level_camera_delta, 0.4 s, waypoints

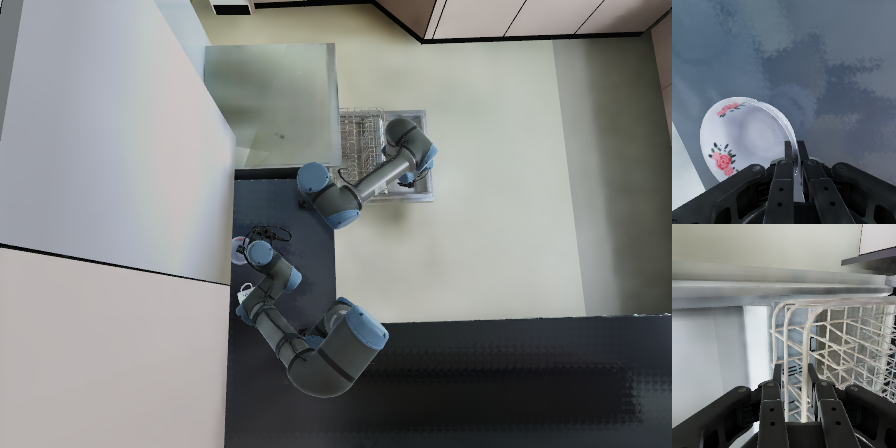R 303 2143 695, -50 87 2, -87 -50 -4, 24. L -315 1485 177, -27 96 10, 90 29 -33, 6. Camera 2418, 0 98 20, 100 0 0

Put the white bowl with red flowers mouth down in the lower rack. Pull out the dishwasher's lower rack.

R526501501500500499499 L500500500500500500494
